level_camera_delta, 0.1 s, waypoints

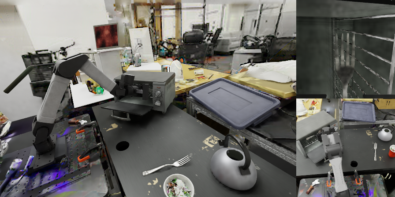R -100 353 903, 50 34 80, -15 94 -31, 7. Camera 475, -4 43 90, 100 10 0

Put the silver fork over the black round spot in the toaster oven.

R500501500500501500493
